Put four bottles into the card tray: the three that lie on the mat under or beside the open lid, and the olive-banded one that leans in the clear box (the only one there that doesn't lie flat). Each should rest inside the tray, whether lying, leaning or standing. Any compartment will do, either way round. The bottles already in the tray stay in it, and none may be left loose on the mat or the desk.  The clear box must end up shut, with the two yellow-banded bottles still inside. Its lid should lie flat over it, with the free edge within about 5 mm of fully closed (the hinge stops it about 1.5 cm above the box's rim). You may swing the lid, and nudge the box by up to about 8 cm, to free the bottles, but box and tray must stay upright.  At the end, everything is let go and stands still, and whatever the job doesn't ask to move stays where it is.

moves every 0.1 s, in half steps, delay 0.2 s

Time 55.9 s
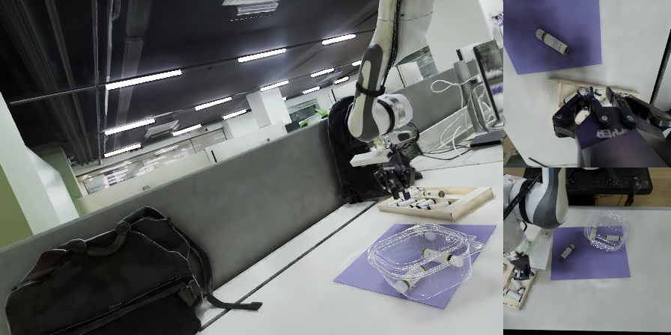C503 R599580470499600500453500588036e617444376

R494480437499442498500
R496480437501442498500
R494482436501442498505
R493484434501442498505
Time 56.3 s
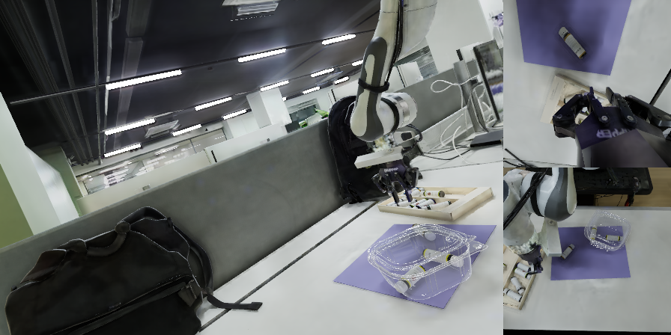C503 R595580461499600499427500569036e618440373

R492484430501442498500
R491486428501442498500
R490488422501444496500
R490488422501448496500
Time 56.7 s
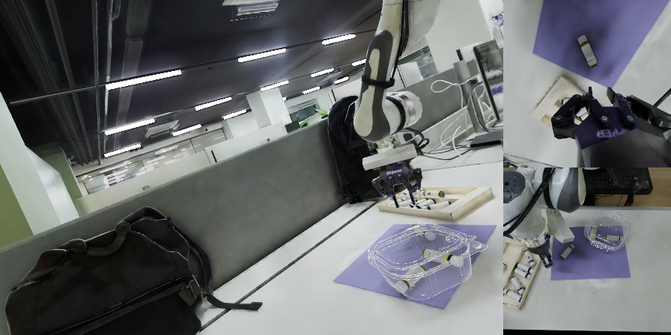C503 R592580453499600499411499545041e619436371

R494488436501458498500
R496488443501466498500
R502488454501472498500
R504488460501478498500
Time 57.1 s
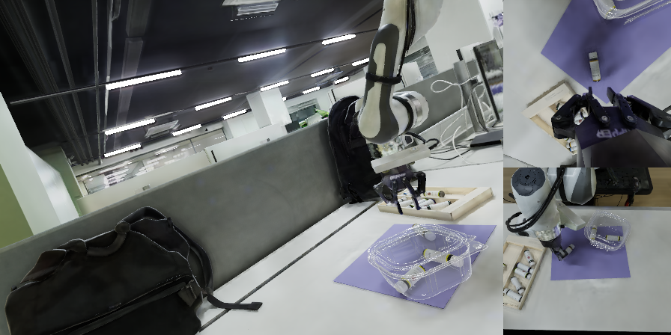C503 R588581443499600499403499525041e619433368

R504488466501482498500
R505486470503484497500
R506486474503486497500
R506486476503486497500
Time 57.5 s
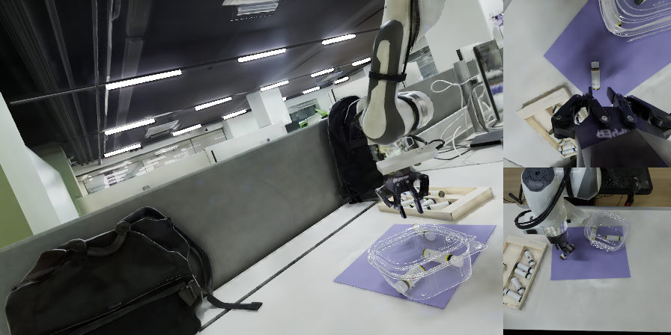C503 R587582439499600499401499516041e619432367

R504486476501488498500
R505486478501488498500
R504486484501490498500
R508484492501494498500
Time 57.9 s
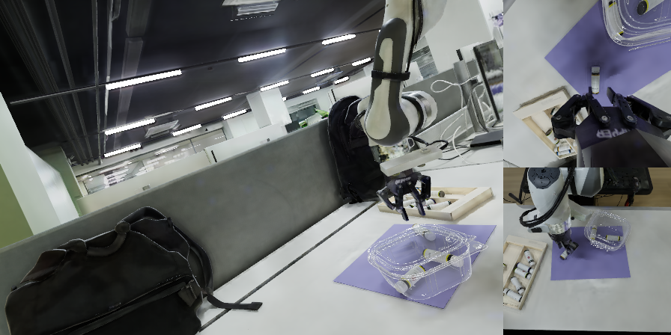C503 R586582435499600499401499511041e619431366

R509484496
R510484497
R512484497
R510486497
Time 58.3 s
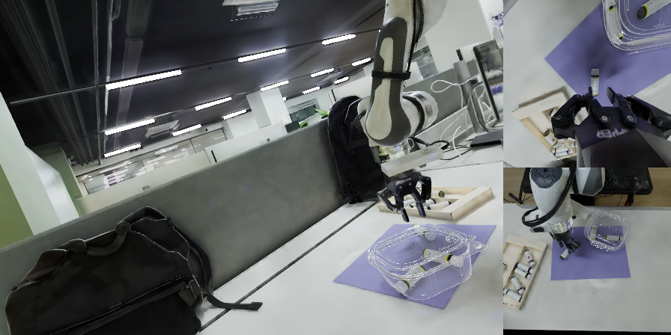C503 R586582435499600499400499509041e619431365

R507488496
R503494497
hold
hold
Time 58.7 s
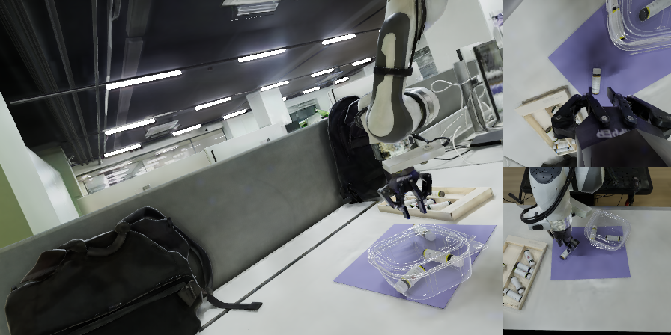C503 R587580434500600500400500508041e620430364

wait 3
R500528500500498500500
R500552500
R500572500
R500584506
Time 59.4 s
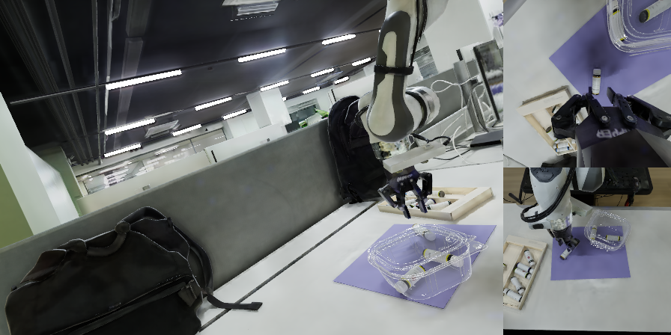C503 R588581433500600499400501506041e620430365

R499578511
R496568518
R493550520
R493536522
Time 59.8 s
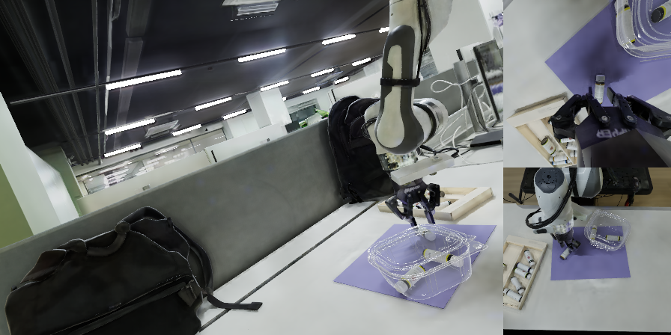C503 R588591431500600498400500506041e619434369

R493524522
R495516522
R497514519
R496512518
